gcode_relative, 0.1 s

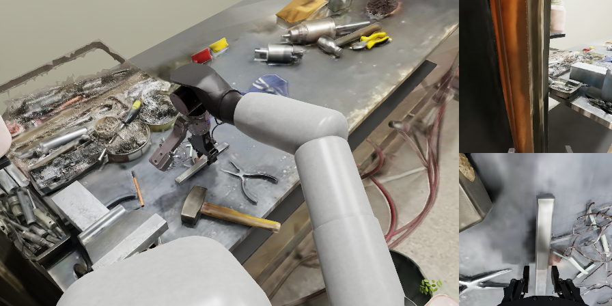R 599 -243 31, 13 -11 -99, 93 36 8, 31. L 250 436 131, 89 -35 -28, -37 -93 1, 71. Camera -43 -10 795, 61 -29 -74, -44 -90 -1

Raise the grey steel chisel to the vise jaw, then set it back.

T1 G91 G1 X0.0 Y-0.3 Z6.0 A0.2 B-0.1 C0.0 S36.0
